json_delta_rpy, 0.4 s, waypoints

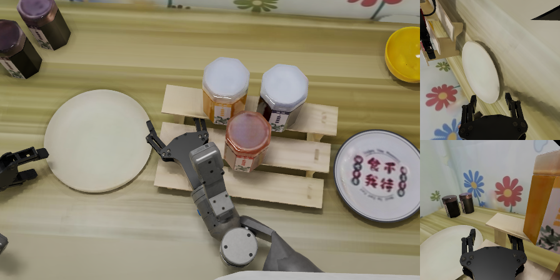R 420 151 110, 87 50 -1, 50 -87 -1, 70. L 337 397 54, 46 -63 -62, -36 51 -78, 63. Camera 119 65 894, 32 2 -95, 5 -100 0

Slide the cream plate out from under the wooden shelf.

{"right": {"position": {"x": -1.1, "y": -1.4, "z": -2.6}, "rotation": {"roll": -0.5, "pitch": 0.6, "yaw": -0.1}, "grip": 0.96}, "left": {"position": {"x": 1.8, "y": -2.0, "z": 8.5}, "rotation": {"roll": -0.4, "pitch": 0.0, "yaw": 0.2}, "grip": 0.96}}
